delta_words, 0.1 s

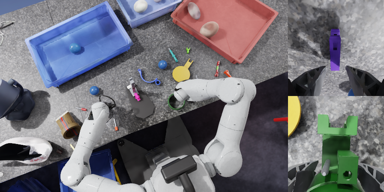R 272 1220 311, 22 96 17, 64 -1 -77, 62. L -250 1222 246, -8 93 35, -98 0 -20, 32. Camera 1257, 0 97 24, 100 0 0

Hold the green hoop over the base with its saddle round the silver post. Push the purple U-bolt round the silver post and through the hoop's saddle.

R right 1 down 3 away 1 tipaway 0 close 1 L down 2 away 1 tipaway 0 close 1
